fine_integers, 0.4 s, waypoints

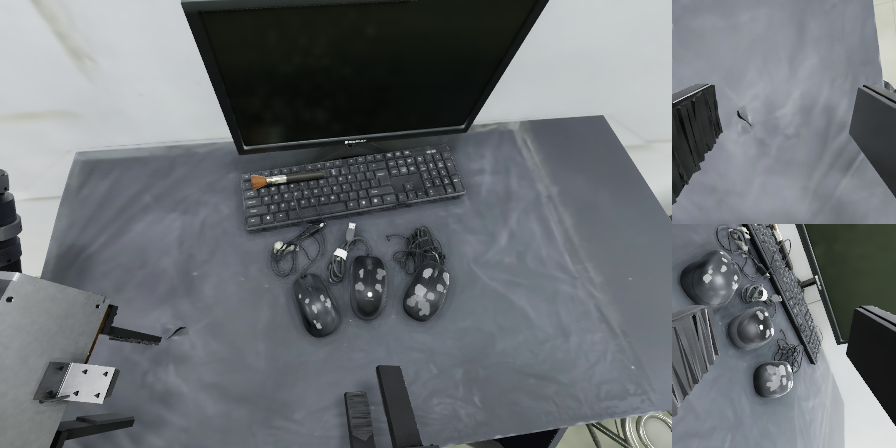R 537 -104 141, 46 82 -34, 50 7 86, 72. L 327 68 159, 18 -17 -97, -68 -74 0, 72. Camera 503 -50 555, 28 32 -91, 81 -59 4
53750,-10426,14122,11253,22618,17810,7162,32679,6810,15891,28257,-10986,3554,7184

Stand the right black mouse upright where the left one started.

53820,-13463,16319,23670,18204,16099,7200,32969,6915,15958,28269,-10980,3570,7200
